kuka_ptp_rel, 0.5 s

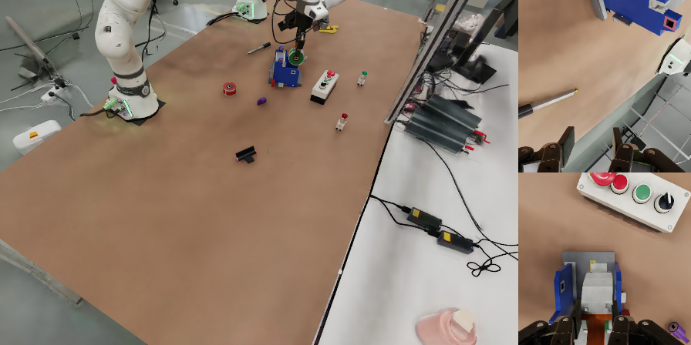R joints 41 37 8 -80 -3 116 24, 482 7 176, -2 1 -100, 43 -90 -1, 35. L joints -49 22 27 -122 -54 91 23, 316 183 163, -69 -53 -50, 6 -72 69, 44. Camera 859 -1163 863, -24 55 -80, 88 47 6

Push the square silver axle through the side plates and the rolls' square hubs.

R: PTP_REL {A1 0.09, A2 -0.15, A3 -0.06, A4 -0.23, A5 -0.04, A6 0.26, A7 -0.19}
R: GRIP(0.0)
L: PTP_REL {A1 0.73, A2 -0.25, A3 -0.88, A4 -0.15, A5 0.12, A6 0.47, A7 -0.23}
L: GRIP(43.8)
